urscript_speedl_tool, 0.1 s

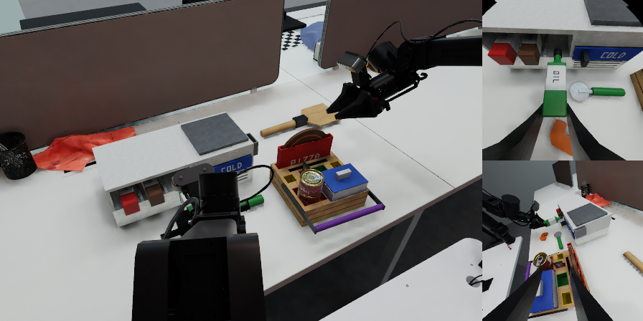R 217 431 671, -88 37 -30, -20 28 94, 43. L -85 550 461, -32 66 68, 90 0 43, 32. Camera 631, 0 65 76, 100 0 0

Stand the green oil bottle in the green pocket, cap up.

speedl(in_tool([0.169, -0.138, 0.120, 0.49, -0.28, 0.38]), a=5) # right
rq_move(128) # right
speedl(in_tool([0.072, 0.166, -0.064, -1.10, 0.69, 0.44]), a=5) # left
rq_move(255) # left
